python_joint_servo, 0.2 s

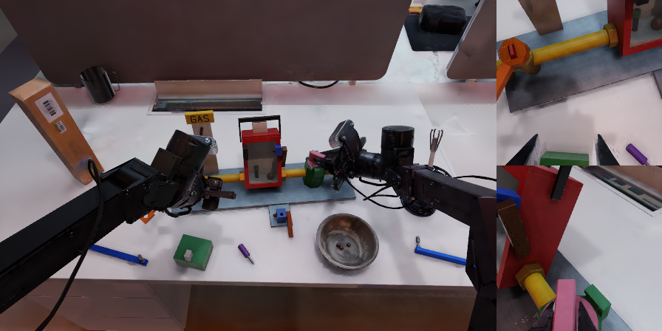R joints 4 118 78 9 -50 -26, 515 -122 109, 47 81 -35, 87 -50 0, 12. L joints -31 88 77 -44 -14 -18, 368 138 170, 57 -7 -82, -13 -99 0, 29. Camera 0 1 707, 63 7 -77, 6 -100 -4
right.servo_j([0.062, 2.057, 1.366, 0.162, -0.872, -0.456])
right.gripper.move(0.012)
left.servo_j([-0.540, 1.534, 1.338, -0.777, -0.246, -0.316])
left.gripper.move(0.029)

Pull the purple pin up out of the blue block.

right.servo_j([0.103, 2.005, 1.236, 0.350, -0.670, -0.299])
right.gripper.move(0.000)
left.gripper.move(0.030)
